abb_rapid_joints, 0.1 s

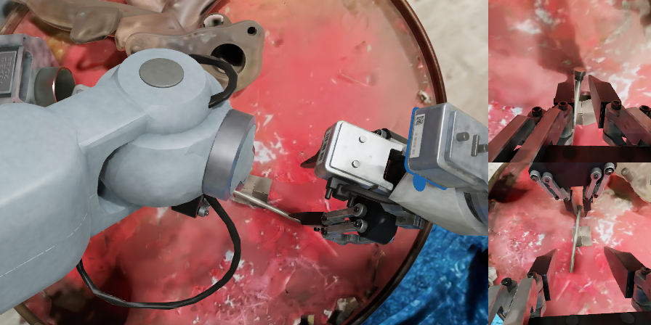R joints 14 77 -83 109 85 -23 25, 300 242 101, 15 68 -72, 98 -20 1, 50. L joints 167 11 -100 -119 -166 -29 -53, 330 343 30, 15 7 -99, 94 -31 13, 16. Camera 145 201 701, 29 16 -94, 4 -99 -15
T_ROB_R: MoveAbsJ [14.0,76.7,-82.5,109.1,84.9,-23.4,24.5], vmax, fine, tool0;
T_ROB_R: g_MoveTo 49.8;
T_ROB_L: MoveAbsJ [167.4,10.6,-99.7,-119.2,-166.3,-29.3,-53.3], vmax, fine, tool0;
T_ROB_L: g_MoveTo 15.7;

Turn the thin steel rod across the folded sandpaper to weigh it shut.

T_ROB_R: g_MoveTo 49.7;
T_ROB_L: g_MoveTo 20.7;
